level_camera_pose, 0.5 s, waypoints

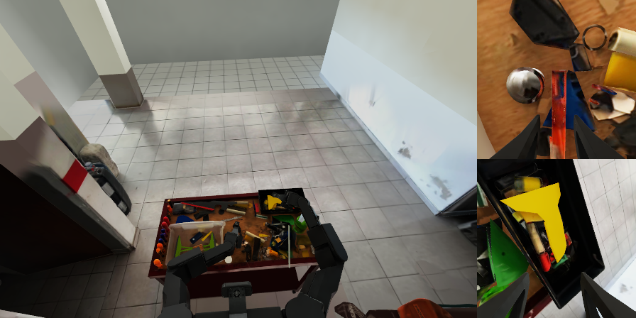R 270 1078 682, -2 85 53, 35 -49 80, 52. L -50 1240 492, 6 96 26, 97 0 -25, 34. Camera 1264, -2 72 70, 100 2 0
R567770420498585553535451580052 L488810373506596526597500475034

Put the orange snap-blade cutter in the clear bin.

R567770420498585553535451580053 L487810373507597525597500475035
